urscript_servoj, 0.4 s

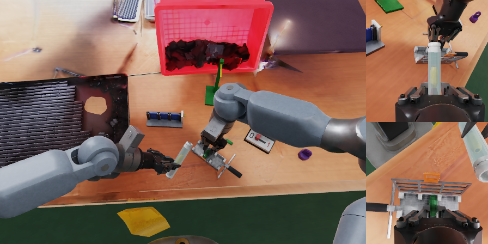R joints 27 55 -81 85 11 7 -66, 443 -114 14, -18 14 -97, 61 79 0, 15. L joints -17 -34 70 -114 -98 36 -3, 389 3 85, 12 -64 -76, -75 -56 36, 25. Camera 155 0 901, 43 -3 -90, -5 -100 1
servoj([0.4792, 0.9606, -1.4150, 1.4773, 0.1915, 0.1294, -1.1587]) # right
rq_move(218) # right
servoj([-0.2983, -0.5993, 1.2255, -1.9942, -1.7122, 0.6269, -0.0544]) # left
rq_move(193) # left

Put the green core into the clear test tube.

servoj([0.5913, 0.8834, -1.3923, 1.6758, 0.1078, 0.0082, -1.1313]) # right
rq_move(255) # right
rq_move(255) # left
